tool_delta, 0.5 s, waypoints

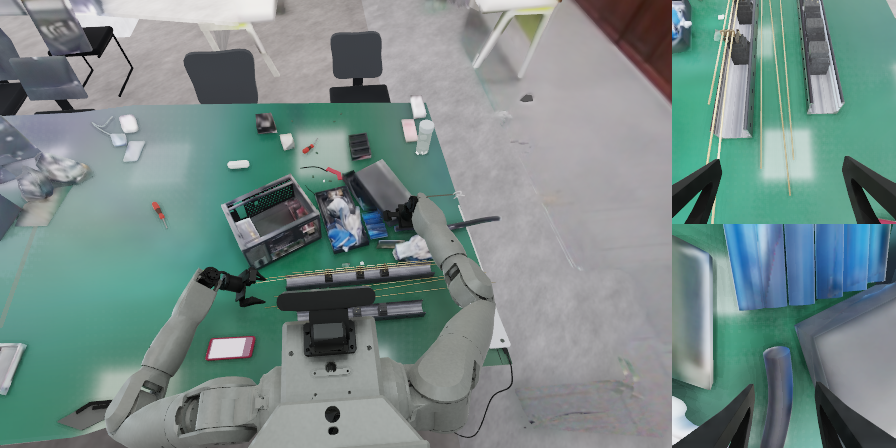R 263 1308 885, -20 96 22, -9 -24 97, 43. L -301 1227 529, 77 64 5, 6 1 -100, 89. Camera 1382, -2 83 56, 100 2 0

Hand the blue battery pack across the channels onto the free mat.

R522488476495526546524 L500500500500500500501
